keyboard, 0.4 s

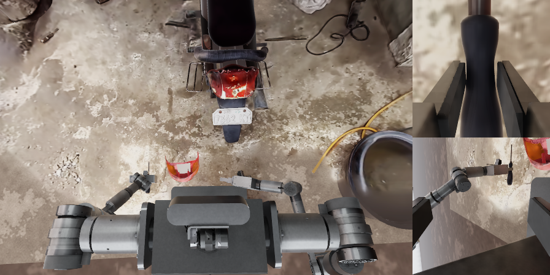R 78 1196 178, -85 49 19, 50 87 1, 60. L -402 1644 248, -1 99 10, 100 1 1, 19. Camera 1682, -1 95 31, 100 1 0

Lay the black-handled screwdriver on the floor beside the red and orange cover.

R> x1 L> d3 f4 w1 x4
